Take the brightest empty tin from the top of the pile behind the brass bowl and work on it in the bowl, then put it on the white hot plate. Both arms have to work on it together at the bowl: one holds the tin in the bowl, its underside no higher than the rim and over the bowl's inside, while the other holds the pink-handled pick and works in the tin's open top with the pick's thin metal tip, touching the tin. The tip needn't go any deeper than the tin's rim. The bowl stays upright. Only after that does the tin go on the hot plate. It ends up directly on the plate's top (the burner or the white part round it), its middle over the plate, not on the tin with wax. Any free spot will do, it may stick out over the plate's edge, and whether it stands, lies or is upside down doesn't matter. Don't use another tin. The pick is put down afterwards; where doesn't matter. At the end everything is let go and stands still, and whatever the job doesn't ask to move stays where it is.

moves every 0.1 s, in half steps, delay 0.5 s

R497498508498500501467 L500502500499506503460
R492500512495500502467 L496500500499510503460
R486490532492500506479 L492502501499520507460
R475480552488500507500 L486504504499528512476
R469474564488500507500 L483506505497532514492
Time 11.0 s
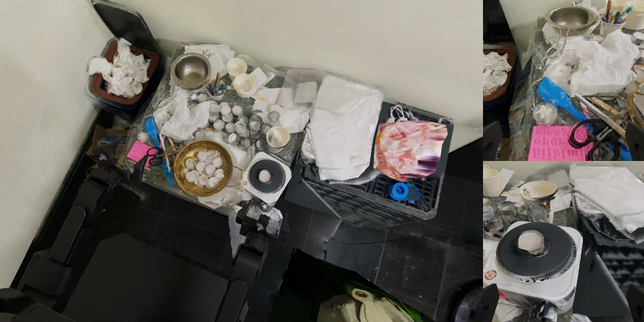C574 R522738282536535587593497463100e487736167 L419741326538538584591501458099e360736221

R469478564487500510500 L486508504496534515500
R468484562485500511500 L486510504496534515500
R470486561485498511500 L486510504497534514500
R468494562486498508500e509492575 L485512505497534514500
R473500562487500506500e513488571 L485514505496534515500
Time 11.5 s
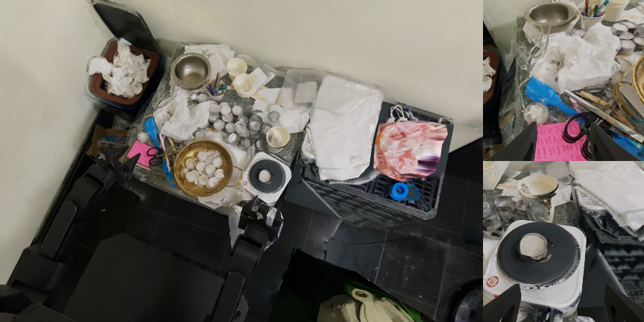C574 R520736289537545582592497461065e487737177 L420741325553542574580503440041e351733227

R468514562487498506500 L484514507496534515500
R466518563488498507500 L484512507496534515500
R464522562486498508500 L484514507496532515500
R466520561486498508500e513480564 L485512506496532515500
R468520562486498508500e519476564 L485512505496532515500
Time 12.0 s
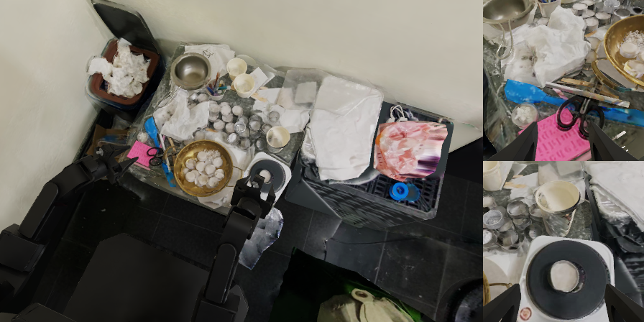C574 R515733302535557574591499459065e487736195 L420743323570550552556507417041e337725240

R470520561486496504500 L484512507496534515500
R475524557485498505500 L482512508495534513500
R465524559485498506500 L482512510496532515500
R464520562486498508500e512464567 L482514508496530515500
R467520560485498506500e520460566 L484512507495532513500
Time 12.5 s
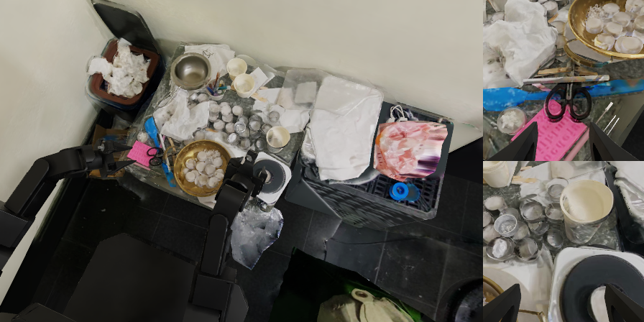C574 R510735315532565569590500457065e487733209 L419744322577558528528509405041e331716253

R474518555486496502500 L482512508495530513500
R482522545486500504500 L481510512497524512500
R476522535490500507500 L482510510498518510500
R476516530492498506500e512470536 L487510506497514508500e504466535
R484514524492500506500e521470532 L491508504497512508500e503464536
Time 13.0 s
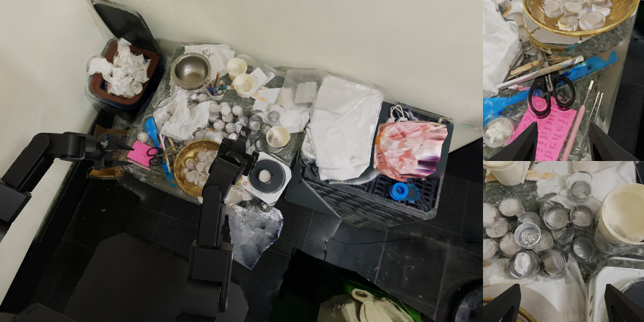C574 R504738329529573562590501457065e488726224 L418746321575566500494507400041e331707268

R496508521492496497500 L483506505500514511500
R503510516493500499500 L484502507499510507500
R499514512494500501500 L489504505498506505500
R495510509495498502500 L495504504e496470521
R488506512e516480517 L495504504499506503500e496464526
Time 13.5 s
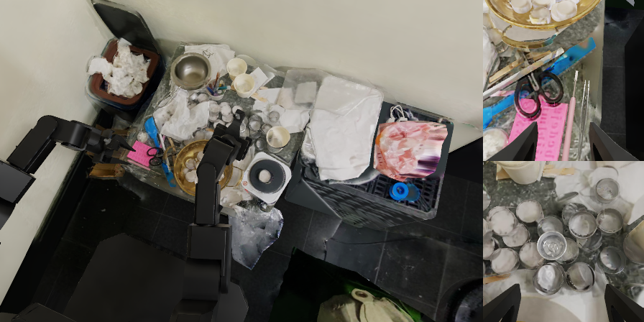C574 R498741338526578556590502456065e489719235 L418748321569570483473503404041e335701278

R485504515497498503500e517476523 L483502501501512508500
R497502514494496496500 L486500508501506506500
R511506504 L491502504
R508508499 L493504503e495484509
R505508498 L495502502e494484507
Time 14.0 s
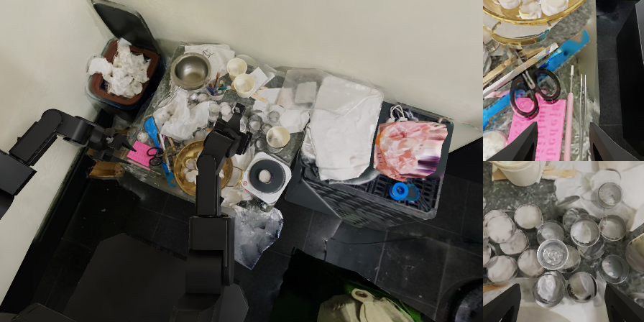C574 R499743342526580554589501455065e491715240 L417749321565572476465501406041e337696284

R505506498 L488498503
R505506498 L489498505
R506502499 L495498502
R504502500
hold
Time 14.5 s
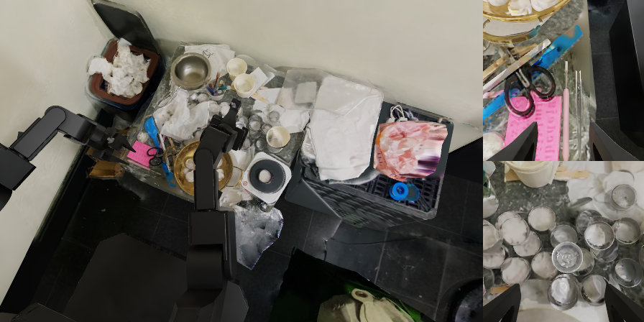C574 R497742344525581553590501457065e493712243 L416749321562574473461500408041e337692287

hold
hold
hold
R505510507 L507526497500500500467
R509522516 L514552492500502500467
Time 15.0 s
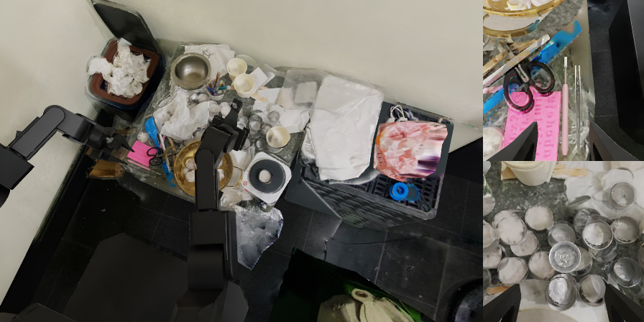C574 R497743344525582552590500457065e493711243 L415749321562574474461500408041e337691287

R516542521 L521564482497502499481
R514556527 L529570472496504500500e530514509
R508558518 L516564476495504502506e525504511
R491552510495502502500 L500552485496504506500
R483544505 L496522506
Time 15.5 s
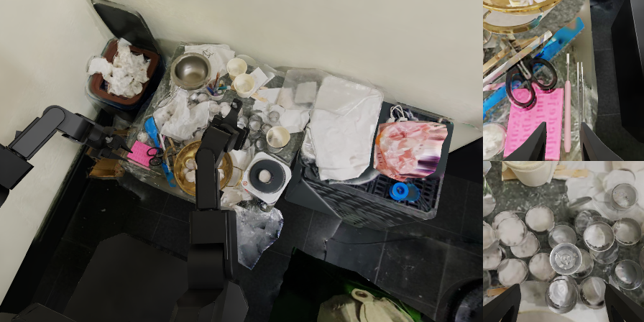C574 R498744345525581553590500457065e493711244 L414751322562575475461502408016e337691287

R481538502e496482517 L488512507
R483526501e501484513 L471512513
R495512502 L459512516
R496506502 L461510515
R492504501 L463510514501498506500
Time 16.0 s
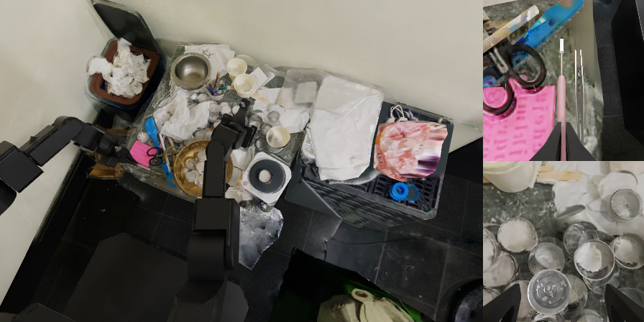C574 R504756350527581552590498456065e494705249 L416763320562574473460501408003e341693289

R490502502 L471510508e496480511
R490500502 L470510511e496478511
R490498502 L467512510498498505500
R488496503 L476506506
R493496503 L482502504
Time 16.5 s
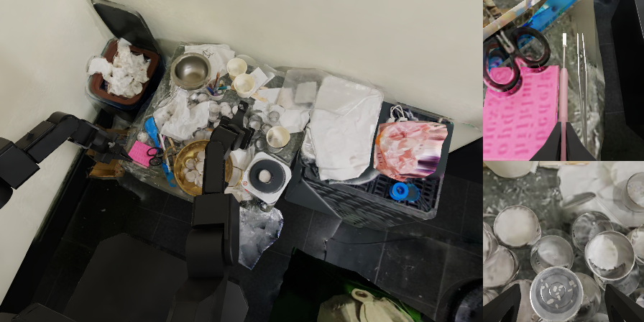C574 R502759350526582552590499456065e493702251 L411763322563573472459501409004e340690290

R493498503e508492503 L483498505
R495498502e508492503 L486496504
R505494502500496496500 L489496505
R507498501 L490496502
R506498499 L492498501
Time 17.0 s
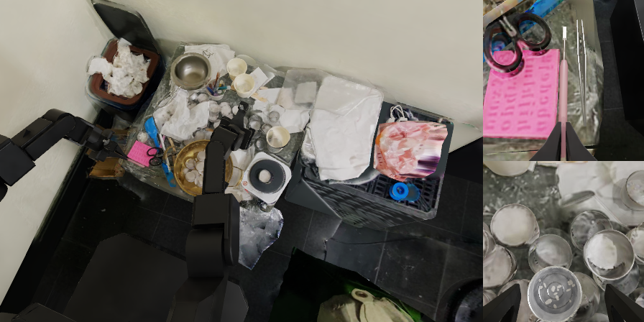C574 R502760350526582551590499456065e493702251 L408763324563573472459501409004e339687292

R505500498 L496500500
hold
hold
R496500502
hold
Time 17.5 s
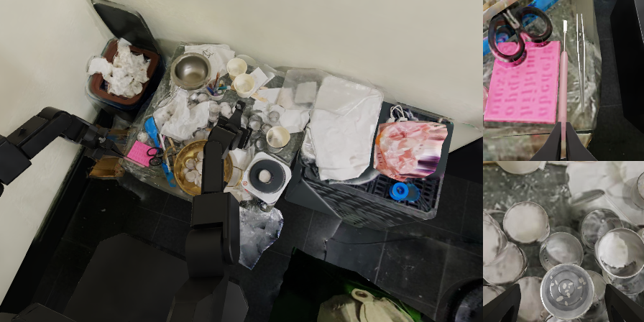C574 R500760351525582552590500457065e494701252 L405762325562573473460500408004e338685292

hold
hold
L528504490
L552504479501502502500
L556498478499504494500
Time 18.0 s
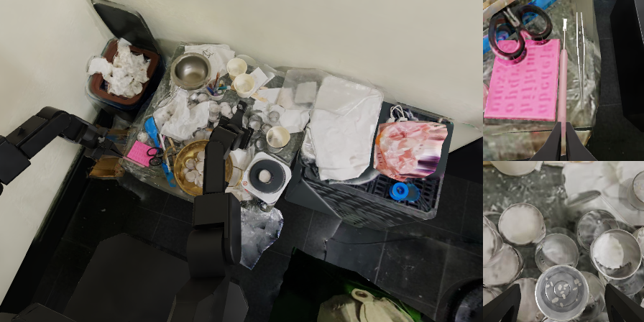C574 R501759351525582552590500457065e494701252 L404761325562573473460500408004e338686291

L543510474497508493500
L516522486498506496500
L504520494
L498516496
L487512501
L481512506
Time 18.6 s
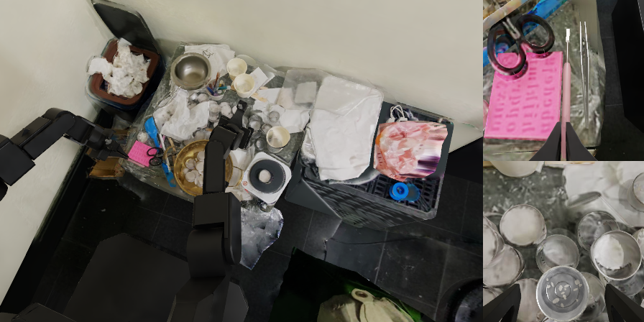C574 R501759351525582552590500457065e494701252 L410762324560575473459501409004e340687292

L475512509
L474512509
L476512506498496505500
L473504508498496505500
L471494508e488480503
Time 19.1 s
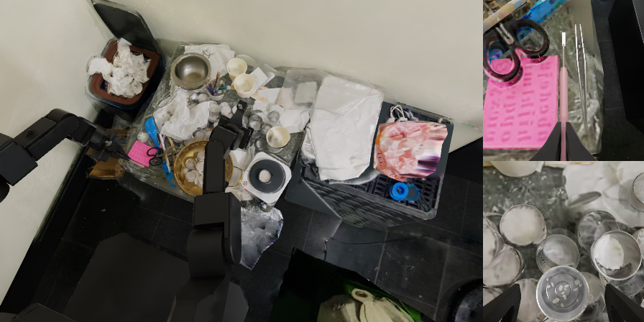C574 R501759351525582552590500457065e494701252 L410763324562573471456501410004e341687292

L473492508e486478504
L484492507
L496496502
hold
hold
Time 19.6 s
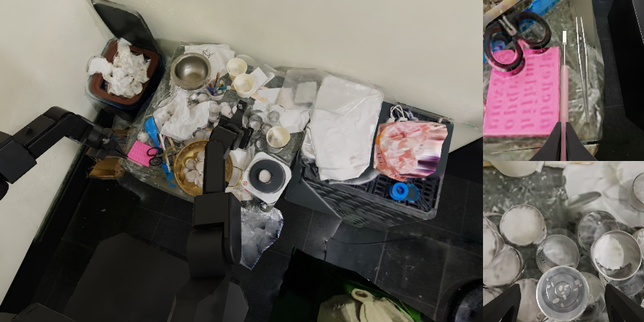C574 R501759351525582552590500457065e494701252 L407763325562573470456500410004e341685293

hold
R500500500500500500466 L506506499500500500522
R500500500500500500466 L508510499500502500522
R500500500500500500479 L508510499500502500512
R500500500500500500495 L505512502
R500500500500500500494 L510516502
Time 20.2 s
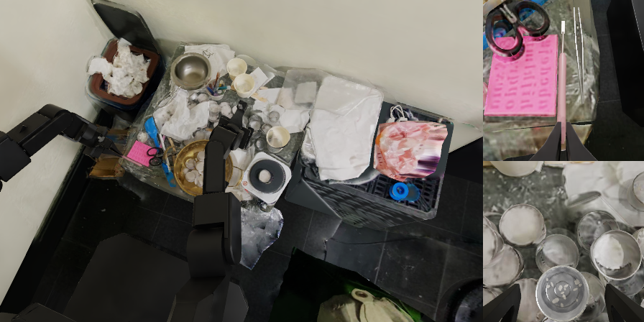C574 R501759351525582552590500457065e494701252 L404762326561574471457500410004e340683294

R500500500500500500494 L511514500
R500500500500500500504 L512512497
L511512500
L510512498
L510508498
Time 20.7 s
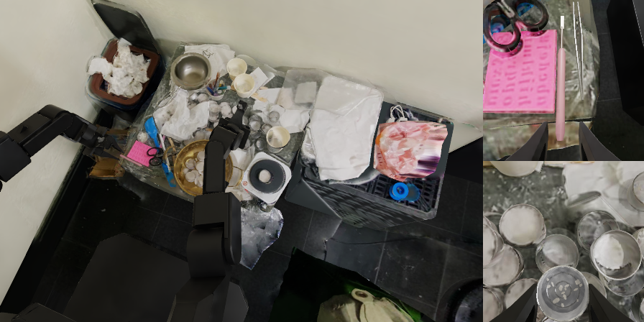C574 R501759351525582552590500457038e494701252 L403763326560574471457500410024e340683294

L510504498
L510504498
L510504498
L510504498
L510504498
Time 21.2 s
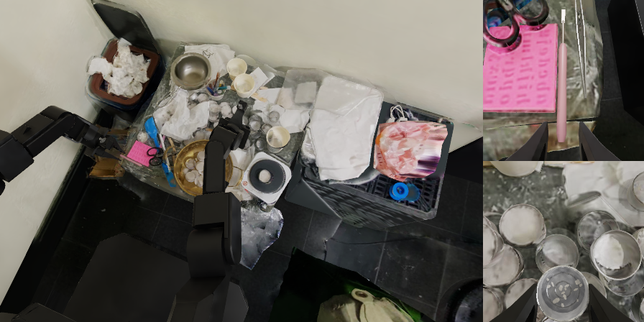C574 R501759351525582552590500457038e494701252 L403765326560574471457500410024e341683294

L504502498
hold
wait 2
R500490500 L500502500500502500476
R500480500 L500500500500502500476
R496456502 L500500500500500500489
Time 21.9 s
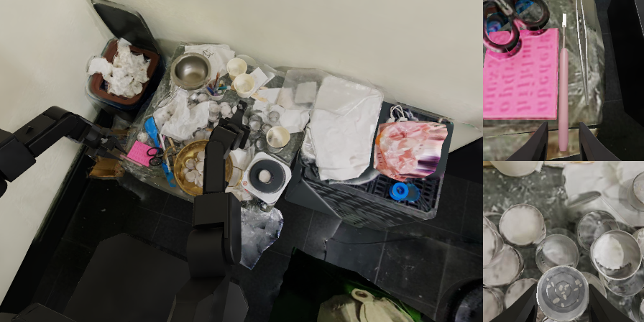C574 R501759351525582552590500457038e494701252 L405765326560574471457500410024e342684294

R499438498504496498500 L502500499500500500494
R488436481507486497500 L502492499500500500494
R471454458505478498500 L502484499500500500494
R473484464504484500500e531534456 L501486502
R469486463504482500500e530528459 L503464501
R459482452501472497500 L503438501
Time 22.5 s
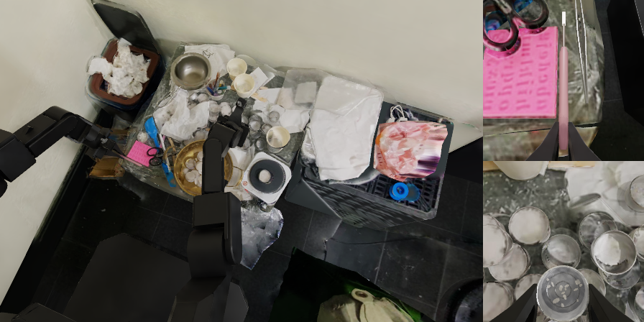C574 R500754351524583550590500457038e495702251 L404766326560574471456500410007e342684294

R462478453505474498500 L503432507505502496494
R467500454504474498500 L512428512510504498494
R468500457502472499500 L526426508512504501494
R476498460503476501500 L532426508514504498494
R477502462503476501500 L542432512518506501494e493470510
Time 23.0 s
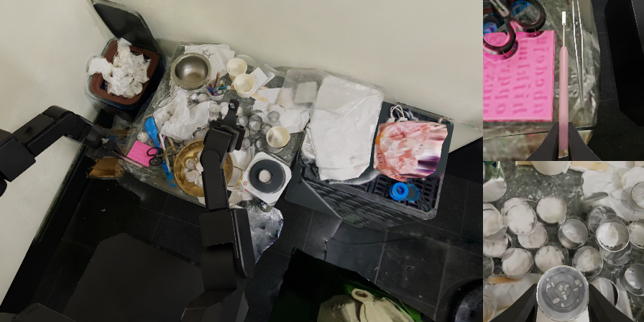C574 R494745344516582554596500471038e503708243 L405763325559575469457497410007e341683294

R475506463500474500500 L548442510522506506494e505468515
R477506462500474500500 L553444512525510507494
R476510460500474500500 L559450500519510505494
R475514458500474500500 L561456500521510508494
R473518457498474501500 L575452498522514506494
